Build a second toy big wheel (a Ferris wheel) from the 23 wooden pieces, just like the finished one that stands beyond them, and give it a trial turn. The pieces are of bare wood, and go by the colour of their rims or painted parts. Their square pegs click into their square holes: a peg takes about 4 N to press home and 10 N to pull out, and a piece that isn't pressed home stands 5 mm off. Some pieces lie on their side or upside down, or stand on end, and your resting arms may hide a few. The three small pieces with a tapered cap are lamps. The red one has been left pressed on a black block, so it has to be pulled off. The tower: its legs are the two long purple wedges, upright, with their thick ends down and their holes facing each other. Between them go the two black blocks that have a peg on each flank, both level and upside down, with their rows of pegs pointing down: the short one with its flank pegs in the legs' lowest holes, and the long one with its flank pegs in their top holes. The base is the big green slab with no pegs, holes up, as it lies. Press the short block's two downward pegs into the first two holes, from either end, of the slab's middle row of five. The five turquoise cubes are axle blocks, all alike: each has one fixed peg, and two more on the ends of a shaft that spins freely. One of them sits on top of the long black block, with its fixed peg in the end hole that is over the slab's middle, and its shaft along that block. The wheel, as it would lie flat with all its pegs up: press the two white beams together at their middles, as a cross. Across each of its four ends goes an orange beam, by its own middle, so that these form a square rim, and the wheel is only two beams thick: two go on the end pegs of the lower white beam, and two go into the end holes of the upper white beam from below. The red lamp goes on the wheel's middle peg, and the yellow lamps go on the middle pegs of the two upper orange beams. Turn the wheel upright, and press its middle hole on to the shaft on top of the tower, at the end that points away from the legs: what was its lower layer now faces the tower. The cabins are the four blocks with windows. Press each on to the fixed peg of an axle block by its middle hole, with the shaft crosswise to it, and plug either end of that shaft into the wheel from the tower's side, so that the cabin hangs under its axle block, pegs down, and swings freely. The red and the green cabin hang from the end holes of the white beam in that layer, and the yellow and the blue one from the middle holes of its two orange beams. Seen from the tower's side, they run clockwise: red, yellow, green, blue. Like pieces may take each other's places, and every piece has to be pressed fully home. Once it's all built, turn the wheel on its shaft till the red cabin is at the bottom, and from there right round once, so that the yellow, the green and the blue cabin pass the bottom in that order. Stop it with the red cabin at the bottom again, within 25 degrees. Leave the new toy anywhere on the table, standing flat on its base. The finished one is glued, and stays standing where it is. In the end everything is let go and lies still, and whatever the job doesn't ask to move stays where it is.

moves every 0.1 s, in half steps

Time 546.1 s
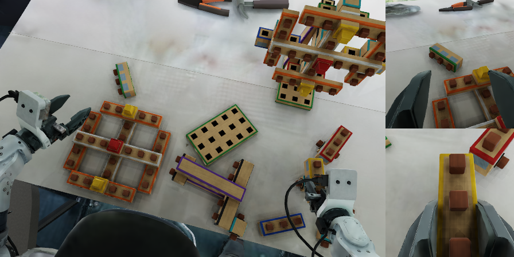C568 R566659280504565576600501494031e561622201 L438636317550530581585498448056e412632235

R500510492495502503490
R500508492
R501508494
R501508494
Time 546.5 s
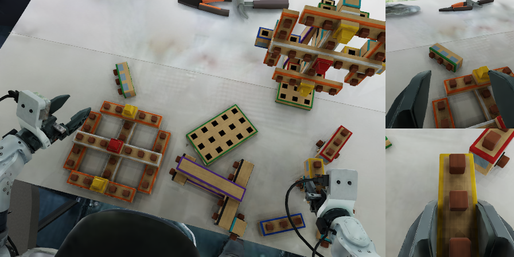C568 R566659280504565576600502493031e561622201 L438636317550530581585498448056e412632235

R501506496
R500492498498500500490
R500476500
R500474502502500500490
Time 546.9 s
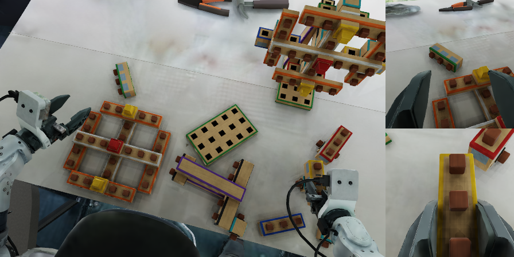C568 R566659278503568573600503493031e562621201 L438636317550530581585498448056e412632235

R499472506
R496472511515500503490
R490474510520500506490
R481472506528500514490
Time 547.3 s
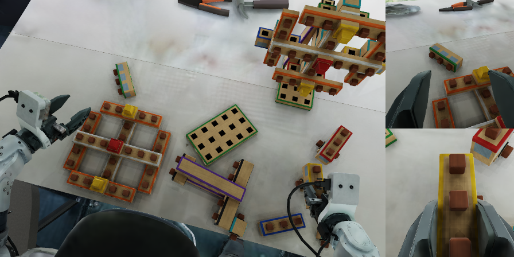C568 R564659276500566575599508493031e560622199 L438636317550530581585498448056e412632235

R475468508534500517490
R484468512529500510490
R487468513528498508490
R488470511526498508490
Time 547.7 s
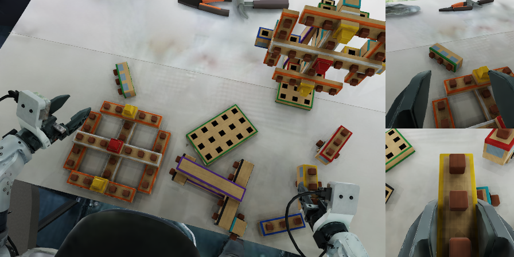C568 R560657275494557582598519494031e557624195 L438636317550530581585498448056e412632235

R487474507525500509490
R490472508524500505490
R490478508522500505490
R489482507522500505490
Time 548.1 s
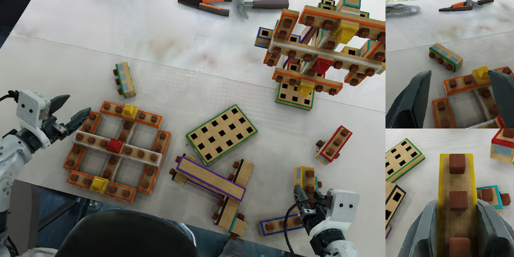C568 R558656275491549587596526495031e553627192 L438636317550530581585498448056e412632235

R489486507520500506490
R495488507515500503490
R500486508512500499490
R502486508510500498490
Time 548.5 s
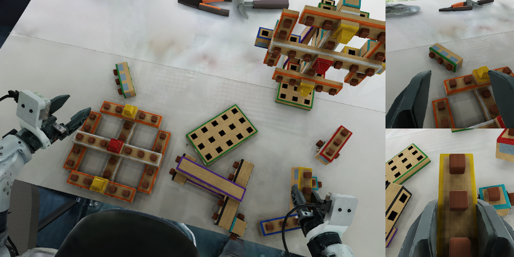C568 R557657275489545589595530497031e551628190 L438636317550530581585498448056e412632235

R502486508507502496490
R502486510507502496490
R502486510507500496490
R500486508506500499490
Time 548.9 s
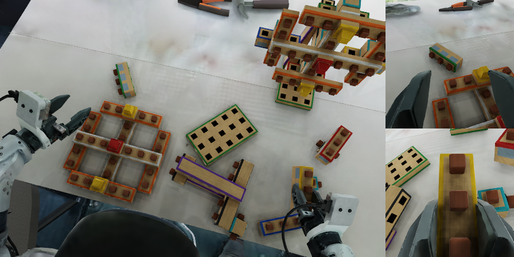C568 R557656275490543590596529497031e551628190 L438636317550530581585498448056e412632235

R499490504
R498494502
R500496502
hold
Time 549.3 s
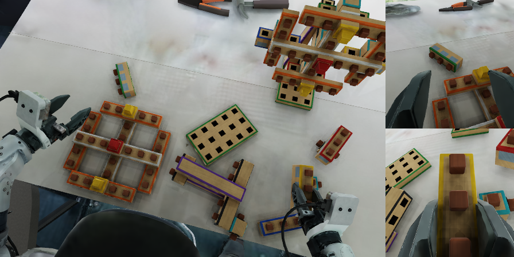C568 R557655276490542590596529497031e551628191 L438636317550530581585498448056e412632235

hold
hold
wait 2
R519502504500498498490
R534502507
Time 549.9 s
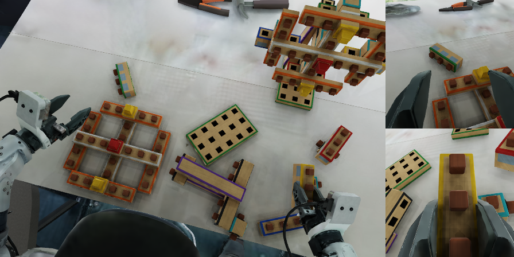C568 R558655276489542590596529498031e552628191 L438636317550530581585498448056e412632235

R543504507
R538506506
R531508503
R527508502500500498490
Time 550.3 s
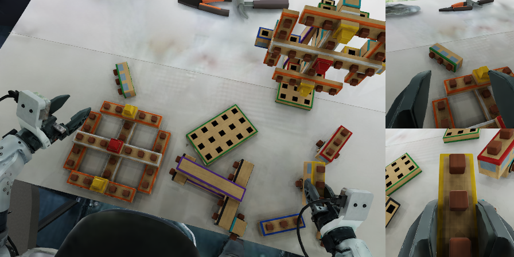C568 R564655278489542590596529498031e554628194 L438636317550530581585498448056e412632235

R521508502
R519508502
R517508502
R519508502500498498490
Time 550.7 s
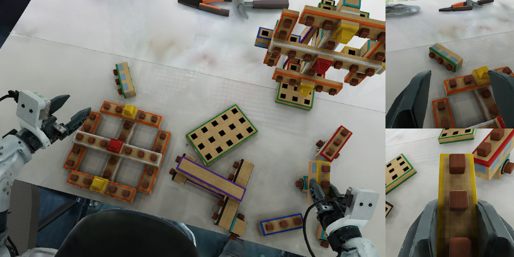C568 R567656278489541590596529498031e555628195 L438636317550530581585498448056e412632235

R515508501
R510506500
R504504499
hold
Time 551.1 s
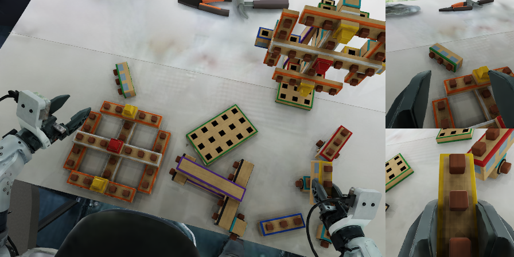C568 R568657278489541590596529499031e555628196 L438636317550530581585498448056e412632235

hold
hold
R502506500
R500512500
R500514500
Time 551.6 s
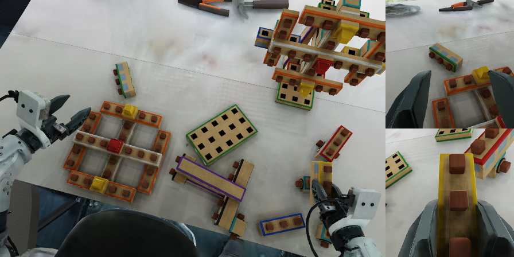C568 R569658278489542590596528499031e555628196 L438636317550530581585498448056e412632235

R498514500
R497510503
R495508505
R492504508
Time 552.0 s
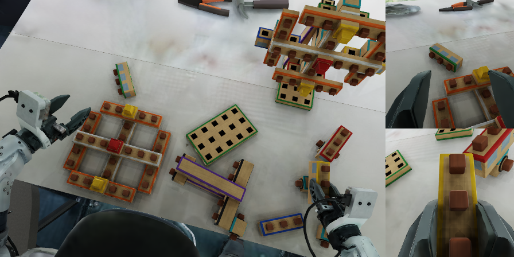C568 R568659279489541590596528499031e555629197 L438636317550530581585498448056e412632235

R490504508
R491506506
R492508502
R492508502486500493490
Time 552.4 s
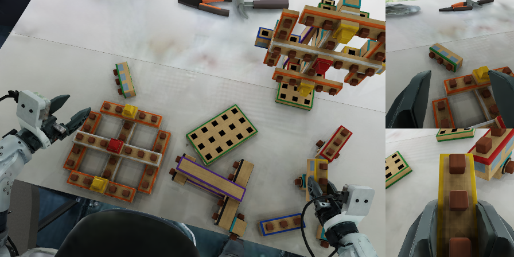C568 R567659280489542590596527499031e555629198 L438636317550530581585498448056e412632235

R494508501476500483490
R492508500468500474490
R492508500468500474490
R492506500468500474490
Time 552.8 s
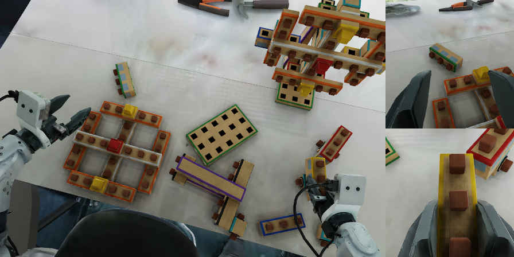C568 R567660281496556583599513496031e559626200 L438636317550530581585498448056e412632235

R492506500468500476490
R493506495479500486490
R496508491489500494490
R498506492
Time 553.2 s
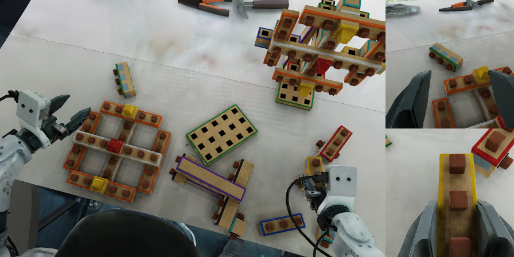C568 R566660281502566575600502496031e561623203 L438636317550530581585498448056e412632235

R501502496
hold
hold
R501506496
R501510494496500501490
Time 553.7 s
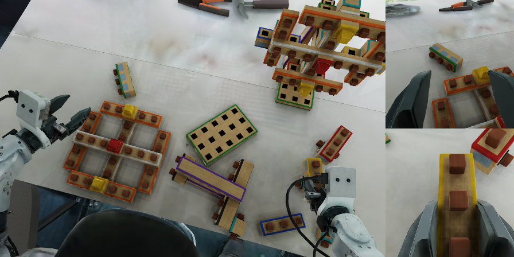C568 R567661280502567574600502495031e561623203 L438636317550530581585498448056e412632235

R500516492494500501490
R499524488490502502490
R500534484486502503490
R499542478484502503490
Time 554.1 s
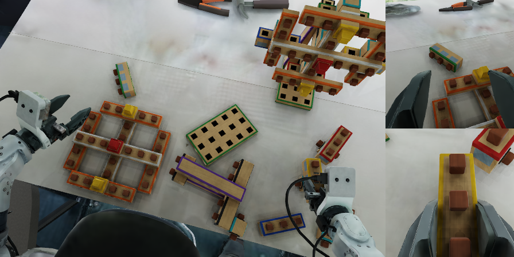C568 R566661280502567574600502495031e561623203 L438636317550530581585498448056e412632235

R499540478484502502490
R497536478486502503490
R497532478486502503490
R495516489494500501490
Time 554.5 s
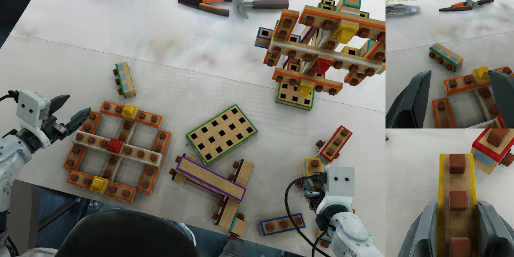C568 R567662281502567574600501496031e561623204 L438636317550530581585498448056e412632235

R498498498502500500490
R499502496
R499504494
R501506496
R501506496
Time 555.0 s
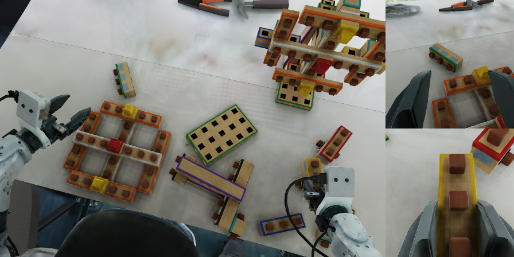C568 R567662280502567574600501496031e561623203 L438636317550530581585498448056e412632235

R501506496
R501506496
R501506496
R499506496
R499506496
R500504498498500500525
R500502500500500500525
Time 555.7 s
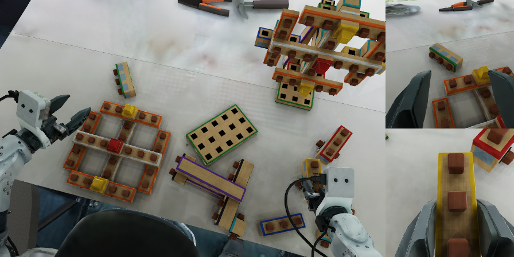C568 R566663280502568574600502495043e561623203 L438636317550530581585498448056e412632235

R501494494500500500520
R502480491
R495454477506494499500
R486432466508488498500
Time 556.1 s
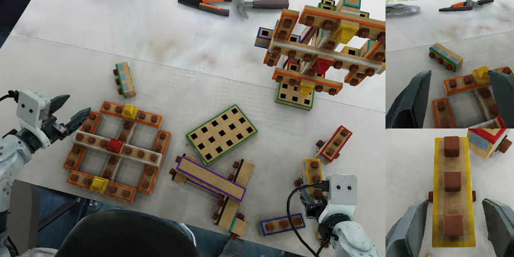C568 R567661274502569572600501496055e561621200 L438636317550530581585498448056e412632235

R472426484513474493500
R461426511520464489500
R459434526522456487500
R462438523519456485500
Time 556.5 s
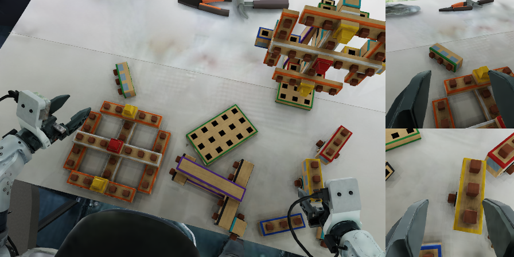C568 R561651274490564576599496516055e561616196 L438636317550530581585498448056e412632235

R462442521519456485500
R459444519519456485500
R459444519517456486500
R457446518517454486500
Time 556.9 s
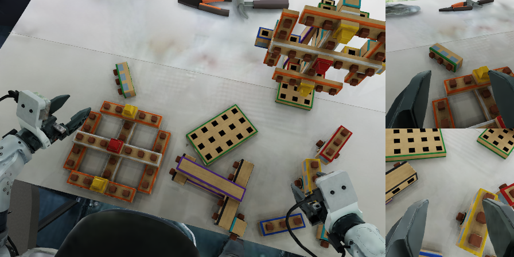C568 R554643276474559576591487540055e563612197 L438636317550530581585498448056e412632235

R460450515515454486500
R464454512515456484500
R471466506509458484500
R475476499506458482500
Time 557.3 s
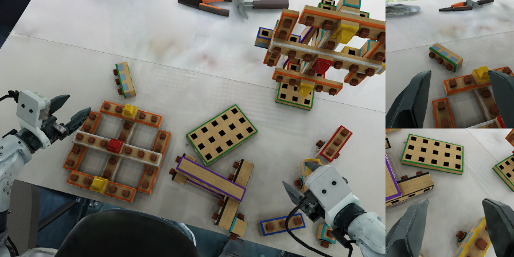C568 R548637277459558570575477562055e564609200 L438636317550530581585498448056e412632235

R484492491500458480500
R489504486495460477500
R496516480489462476500
R499524476486464474500
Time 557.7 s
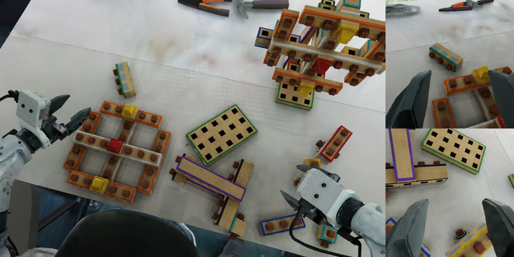C568 R546639274452568556554473579055e566605203 L438636317550530581585498448056e412632235

R504530472484466475500
R506534470484466473500
R506534470484466473500
R506536470484466473500
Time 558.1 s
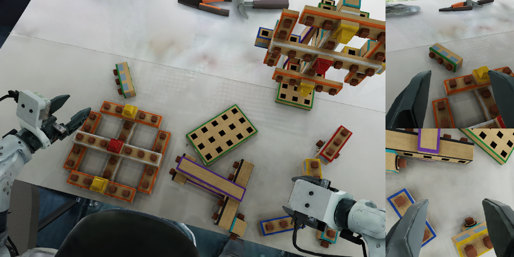C568 R547645268454581538533476591055e566601205 L438636317550530581585498448056e412632235

R506536470484466473500
R507538468482466473500
R507538468480466474500
R509538467480468474500e503496522
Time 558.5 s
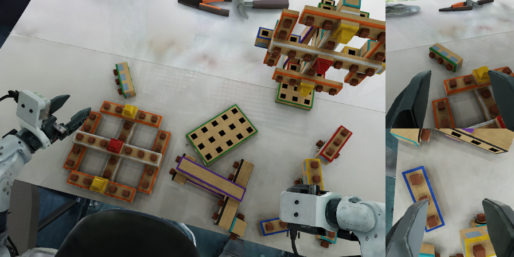C568 R549651263463591520510483598055e567597209 L438636317550530581585498448056e412632235

R507528474486480485500e503506512
R505528474487482487500
R505524478486480485500
R504524481488478484500
